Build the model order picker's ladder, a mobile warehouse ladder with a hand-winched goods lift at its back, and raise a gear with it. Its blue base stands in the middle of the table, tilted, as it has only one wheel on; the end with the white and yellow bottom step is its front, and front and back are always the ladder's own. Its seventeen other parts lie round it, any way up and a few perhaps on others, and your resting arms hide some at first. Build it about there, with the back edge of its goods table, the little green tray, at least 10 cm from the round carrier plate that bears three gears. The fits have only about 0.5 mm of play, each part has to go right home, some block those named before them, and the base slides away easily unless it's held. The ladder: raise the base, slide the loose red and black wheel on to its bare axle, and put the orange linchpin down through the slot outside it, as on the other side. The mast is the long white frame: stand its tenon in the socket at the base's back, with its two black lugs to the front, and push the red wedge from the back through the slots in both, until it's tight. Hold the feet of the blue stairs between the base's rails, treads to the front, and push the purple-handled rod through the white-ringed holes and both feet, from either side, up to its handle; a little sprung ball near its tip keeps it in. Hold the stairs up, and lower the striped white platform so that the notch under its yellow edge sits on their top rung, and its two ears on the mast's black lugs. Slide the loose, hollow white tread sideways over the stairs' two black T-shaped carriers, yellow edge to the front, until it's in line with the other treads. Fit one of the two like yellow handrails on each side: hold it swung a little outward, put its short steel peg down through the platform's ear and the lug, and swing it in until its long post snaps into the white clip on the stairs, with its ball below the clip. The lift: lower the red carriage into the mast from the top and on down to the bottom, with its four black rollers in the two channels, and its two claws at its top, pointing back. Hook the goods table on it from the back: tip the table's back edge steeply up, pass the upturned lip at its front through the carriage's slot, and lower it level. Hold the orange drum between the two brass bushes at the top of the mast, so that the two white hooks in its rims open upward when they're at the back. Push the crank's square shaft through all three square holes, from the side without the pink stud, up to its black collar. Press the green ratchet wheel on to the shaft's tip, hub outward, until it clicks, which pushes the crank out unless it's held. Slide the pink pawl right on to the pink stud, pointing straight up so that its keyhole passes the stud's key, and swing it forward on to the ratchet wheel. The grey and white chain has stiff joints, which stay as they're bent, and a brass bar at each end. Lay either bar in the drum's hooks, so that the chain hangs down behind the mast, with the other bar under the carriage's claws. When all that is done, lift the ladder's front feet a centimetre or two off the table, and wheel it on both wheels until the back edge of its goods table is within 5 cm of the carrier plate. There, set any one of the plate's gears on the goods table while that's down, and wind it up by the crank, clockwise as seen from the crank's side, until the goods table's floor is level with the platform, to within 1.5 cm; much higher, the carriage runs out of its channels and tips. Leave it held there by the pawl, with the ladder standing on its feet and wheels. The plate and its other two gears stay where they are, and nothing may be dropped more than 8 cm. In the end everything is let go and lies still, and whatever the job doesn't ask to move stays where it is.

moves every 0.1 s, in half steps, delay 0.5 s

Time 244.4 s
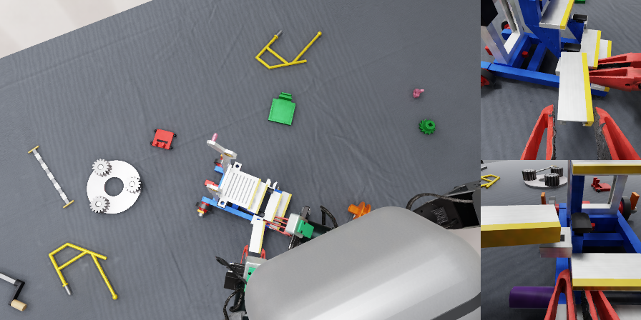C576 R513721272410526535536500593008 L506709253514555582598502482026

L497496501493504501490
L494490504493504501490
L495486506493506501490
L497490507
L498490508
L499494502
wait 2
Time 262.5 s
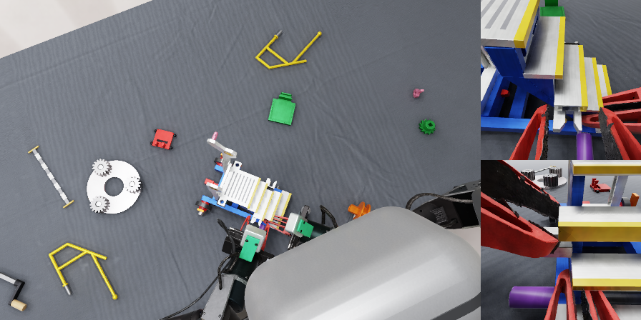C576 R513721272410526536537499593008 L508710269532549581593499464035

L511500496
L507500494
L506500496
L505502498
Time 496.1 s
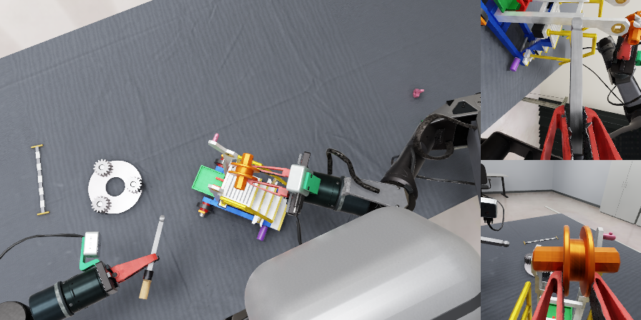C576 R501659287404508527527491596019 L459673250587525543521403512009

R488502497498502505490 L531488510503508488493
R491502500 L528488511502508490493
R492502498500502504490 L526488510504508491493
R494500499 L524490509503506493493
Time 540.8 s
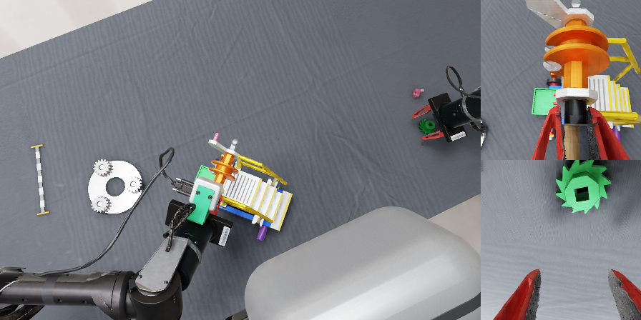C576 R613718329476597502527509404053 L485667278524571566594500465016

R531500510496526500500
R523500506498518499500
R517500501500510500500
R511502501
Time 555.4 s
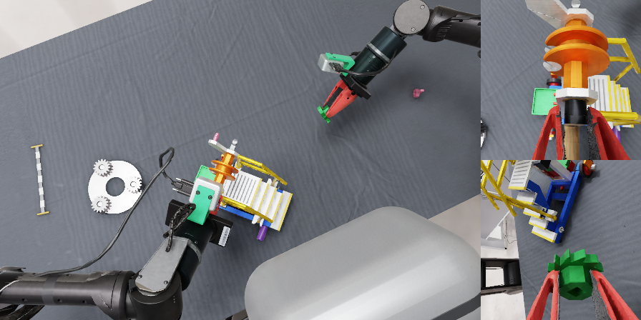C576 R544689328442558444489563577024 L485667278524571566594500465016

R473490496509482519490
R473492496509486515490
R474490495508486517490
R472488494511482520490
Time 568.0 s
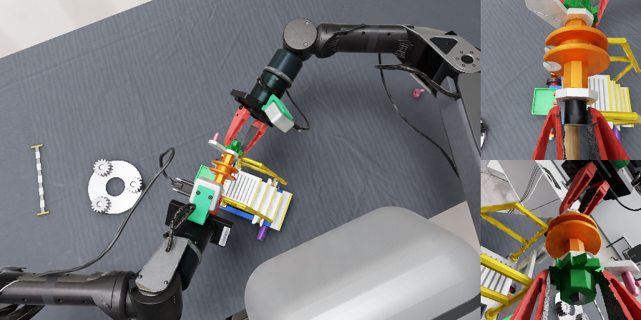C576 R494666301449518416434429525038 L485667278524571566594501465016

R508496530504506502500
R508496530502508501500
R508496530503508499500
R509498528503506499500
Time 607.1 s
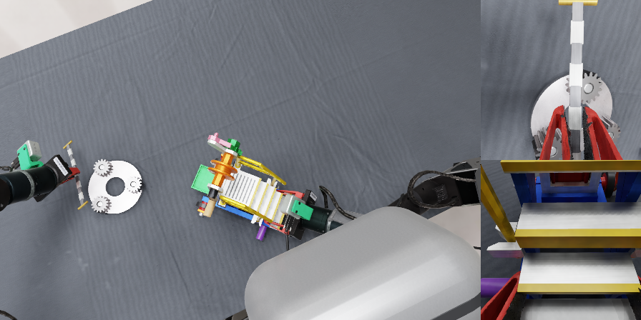C576 R517721279420551532537500593071 L400708297523590536577460550010

L495486506
L497492503
L497496501
hold
L508500502499498497492
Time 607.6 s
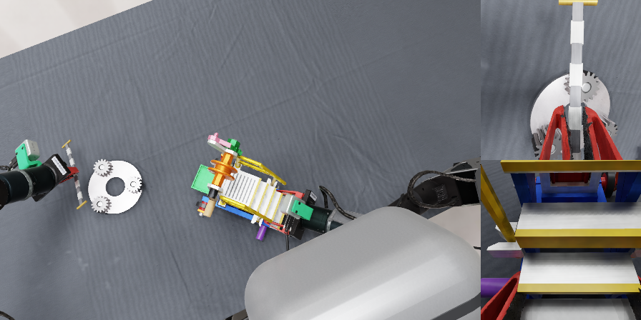C576 R517721279420551532537500593071 L400707297523590537577460550010

L534500507492494488492
L570498515486490478492
L605494522479488468492
L636488525472488461492
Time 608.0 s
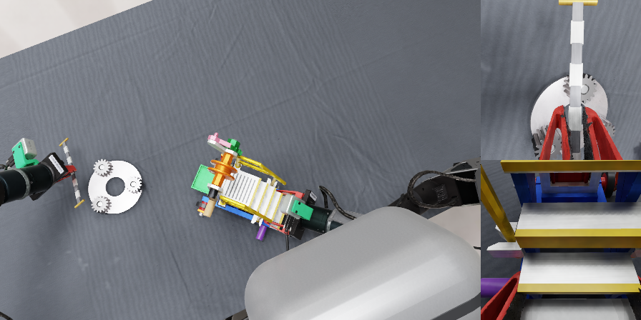C576 R517721279420551532537500593071 L399706297522590537577460550010

L657482522464488459492
L668474518457488458492
L674466509452492460492
L672458500448494465492
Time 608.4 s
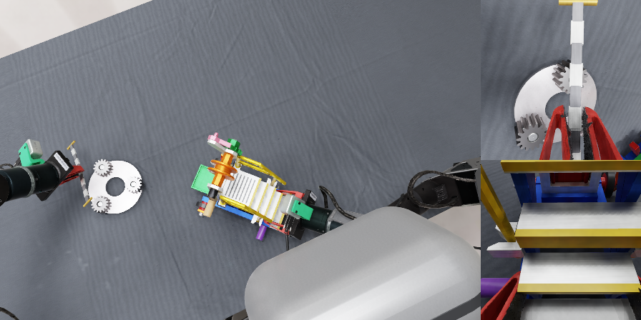C576 R517721279420551532537500593071 L409705298532589531565455561010

L665452490448498470492
L651450483450500475492
L628452480454502481492
L604456479460504486492
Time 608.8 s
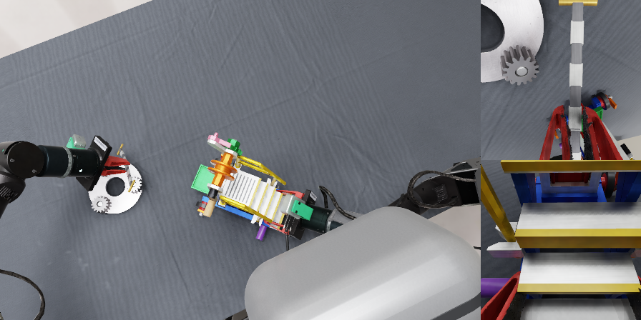C576 R517721279420551532537500593071 L440701299556583509543462582010

L576466484471506491492
L546480490483504494492
L521492497493502497492
L509498500
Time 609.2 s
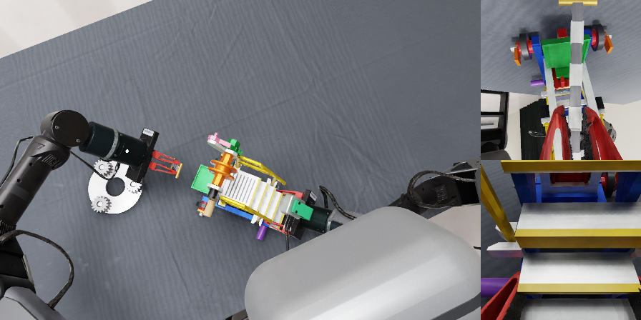C576 R517721279420551532537500593071 L468691296570569483535487593010

hold
hold
hold
L500500500496500494492
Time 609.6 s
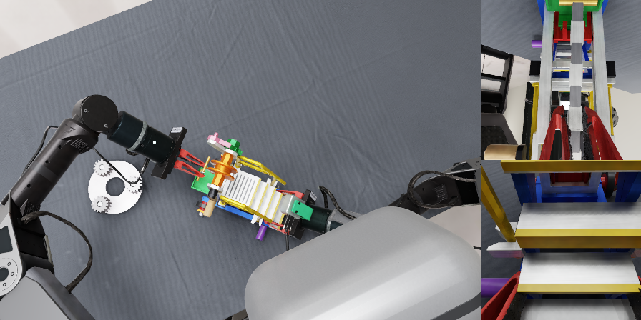C576 R517721279420551532537500593071 L479686293572563472537499593010

L501502498495500491492
L503506499496500494492
L506506496
L505504498
L503504497
L503504497
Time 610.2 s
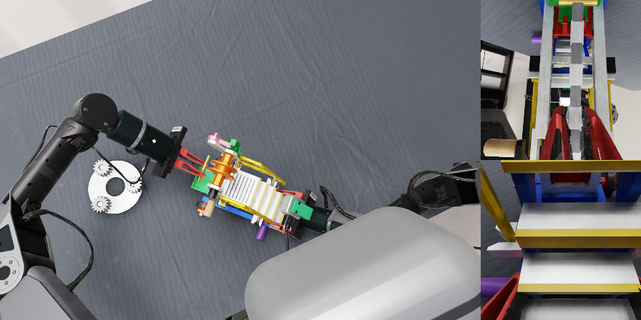C576 R517721279420551532537500593071 L478685294574561472536499593010

L503502497
hold
hold
hold
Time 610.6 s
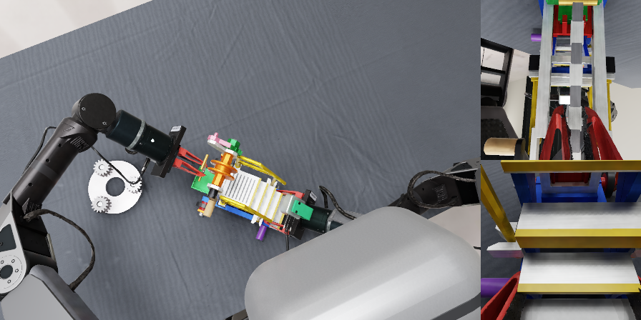C576 R517721279420551532537500593071 L478686294575560471536500593010

L503502499
L505506498
L506506496
L505506498
L504506500
L504506500
L505506498
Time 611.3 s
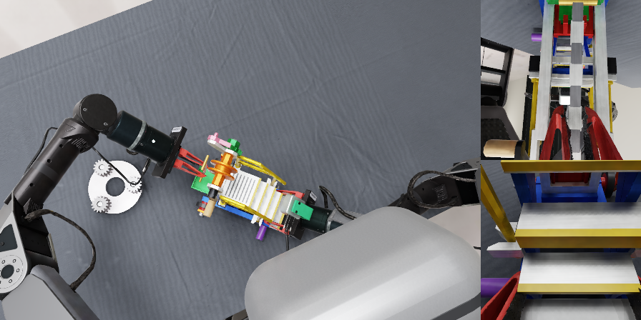C576 R517721279420551532537500593071 L479686293575559471536500593010

L505506498
L503506499
L503506499
L503506499
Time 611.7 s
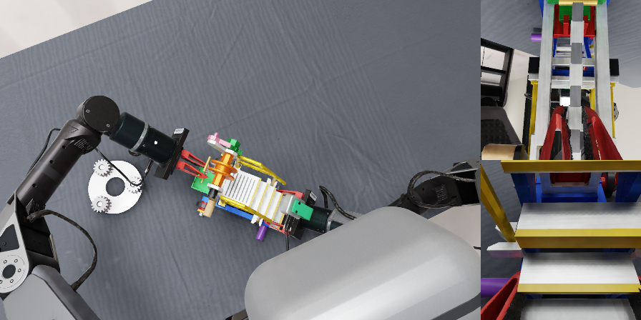C576 R517721279420551532537500593071 L480687293575559471537500593010

L503504499
L503504499
L503506499
L504506500
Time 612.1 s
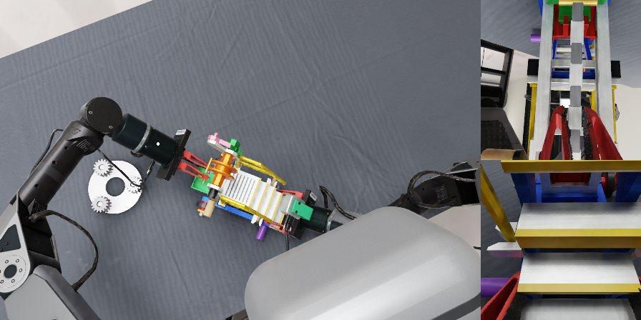C576 R517721279420551532537500593071 L480688293575559471537500593010

L504506500
L504504500
hold
hold
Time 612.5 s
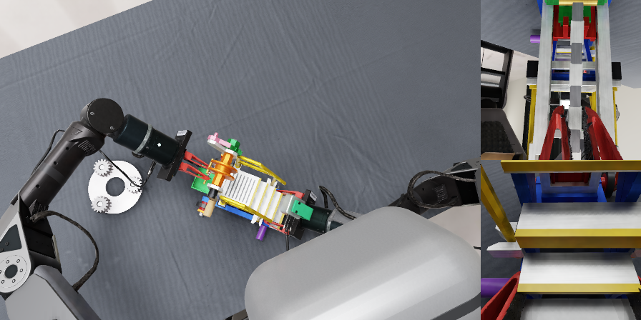C576 R517721279420551532537500593071 L481689292575559471537500593010

hold
hold
L503502499498500499492
L505502498497500497492
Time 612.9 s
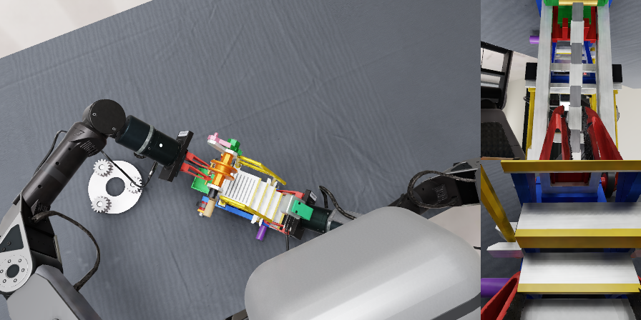C576 R517721279420551532537500593071 L482690292575559471537500593010

L505502498498500495492
L505502498498500495492
hold
L503500499498500495492
L503500499499500493492
L505500498496500494492
L505500498496500494492
hold
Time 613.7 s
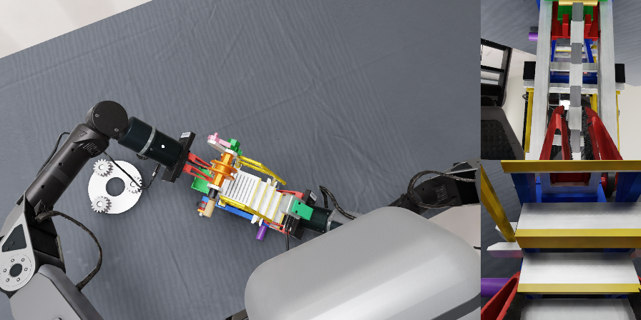C576 R517721279420551532537500593071 L483690292576557470537500593010

L503500499498500495492
L503500499498500495492
L503500497496500494492
L503500497497500492492
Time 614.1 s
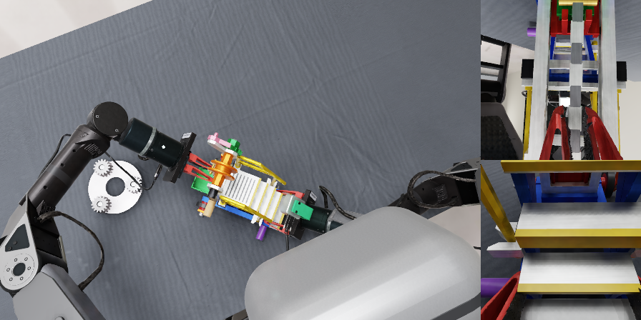C576 R517721279420551532537500593071 L484690292579553469536500593010

hold
hold
hold
hold
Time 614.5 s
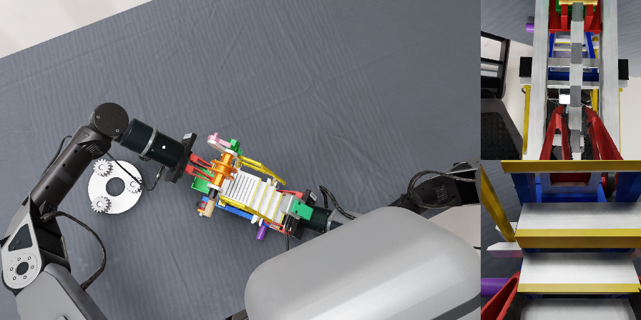C576 R517721279420551532537500593071 L485690291581550468536500593010

hold
R500500500500500500518 L500500500500500500516
R500498500500500500518 L500500500500500500516
R500500500498500499515 L500500500500500500512
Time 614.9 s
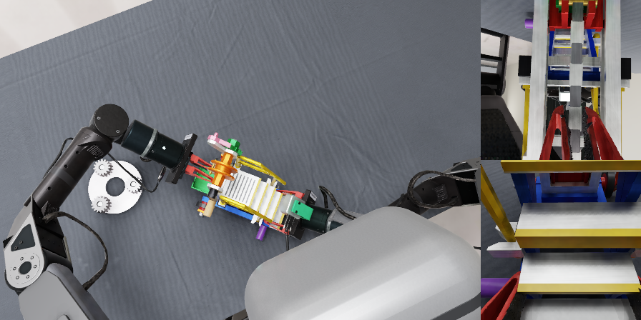C576 R517721279420551532537500593071 L485690291582548468536500593010

R505508494
R505502494 L491494505
R506496496 L483490508
R503496497 L485490509
R503494499 L485488509
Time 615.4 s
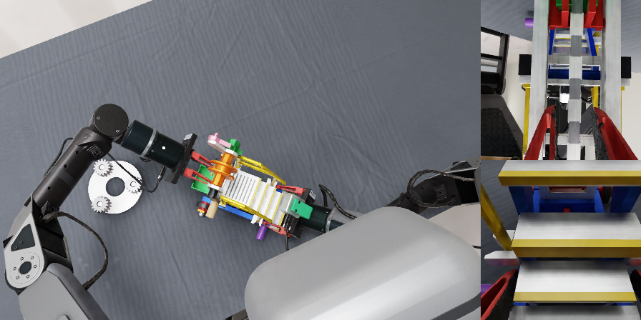C576 R516720280420549533537499593087 L485690291582548468536500593024

R504490500 L485488509
R503486499 L482488510
R504486500 L485488509
R504488500 L485490509
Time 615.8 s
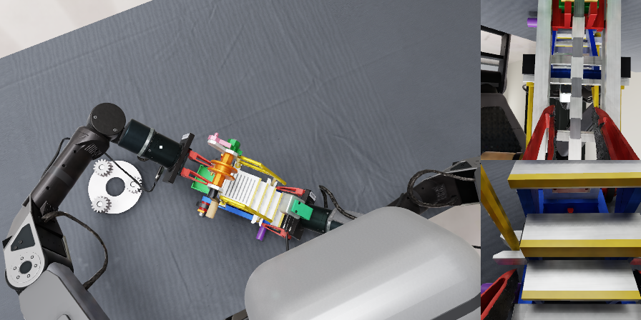C576 R516719279419550532537501593088 L483689292582547468536501593024

R504492500 L488490508
R504492502 L490492508
R504494502 L492492507
R502494501 L496494505
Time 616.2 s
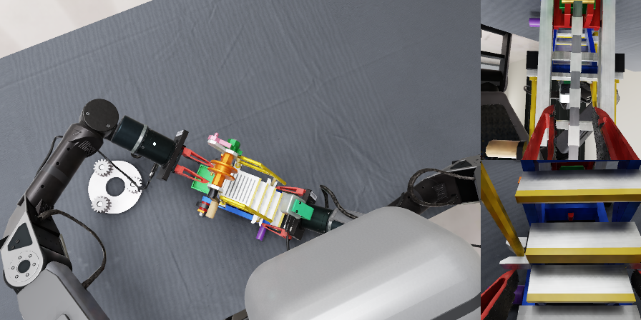C576 R516716279419550532537501593088 L480688293582547468536501593024

R502496501 L497496501
R500494500
R500494500
R498496499
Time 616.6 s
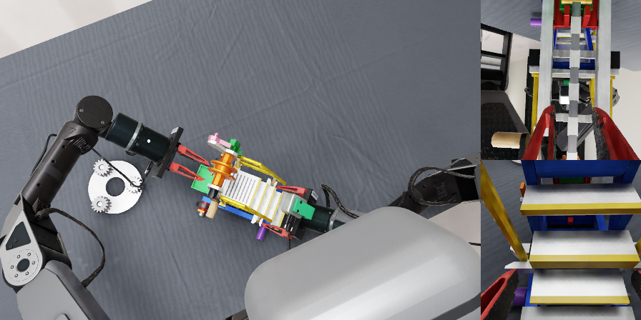C576 R516714279419550532537501593088 L478686294582547468536500593024

R500496500
R498496499
R498496499
R499496497
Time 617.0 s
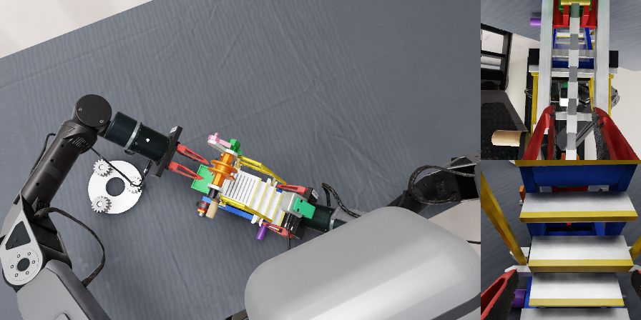C576 R516713279420550532537501593088 L478686294582547468536500593024

R499496497
R499496497
R500496500
R498496499
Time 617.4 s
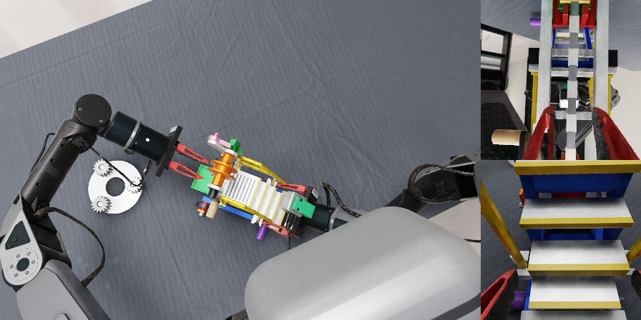C576 R516712280420550532538501593088 L478686294582548468536500593024

R500496500
R499496497
R499496497
hold
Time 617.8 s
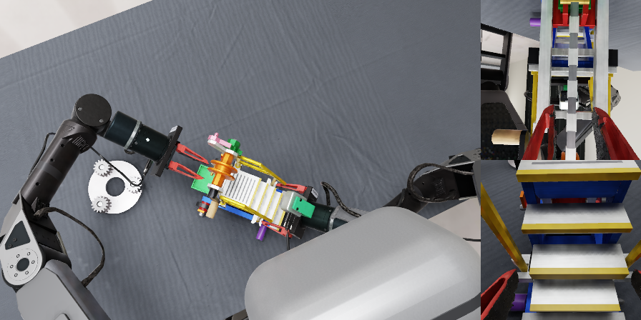C576 R516711279420550532537501593088 L478686294582548468537500593024

hold
hold
hold
hold
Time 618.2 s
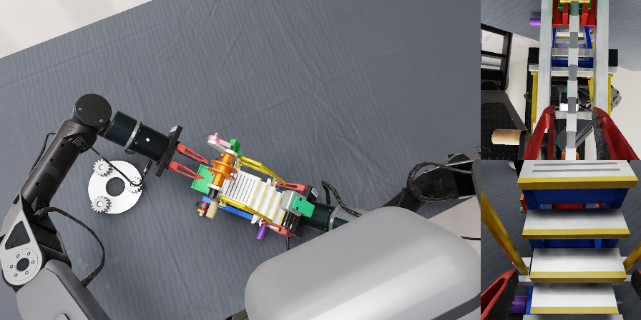C576 R515710280420550532538501593088 L478686294582548468537500593024

hold
hold
R497502501
R497504503
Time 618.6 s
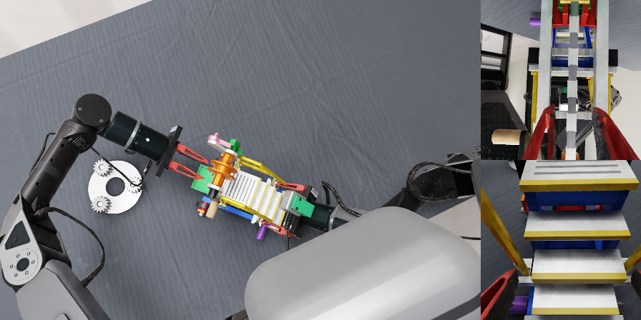C576 R515710279420550532537501593088 L478686294582548468537500593024

R495504502
R497506503
R497504503502500501476
R501504503503500499476
R502504501501500498486
R500504500500500500493
